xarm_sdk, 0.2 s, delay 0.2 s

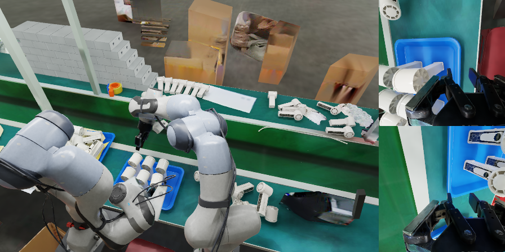R 416 222 112, -42 21 -88, -90 0 43, 40. L 121 27 107, 41 -11 -90, -91 0 -41, 40. Camera -353 -268 1128, 69 18 -70, 26 -97 0
right.set_servo_cartesian([415.6, 222.1, 111.5, 153.8, 10.8, -95.0])
right.set_gripper_position(382)
left.set_servo_cartesian([121.0, 26.8, 106.8, -155.4, -5.8, -92.6])
left.set_gripper_position(383)

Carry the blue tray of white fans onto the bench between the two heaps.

right.set_servo_cartesian([413.9, 219.3, 112.0, 153.9, 10.6, -94.9])
right.set_gripper_position(390)
left.set_servo_cartesian([122.3, 26.0, 107.9, -155.0, -6.1, -92.9])
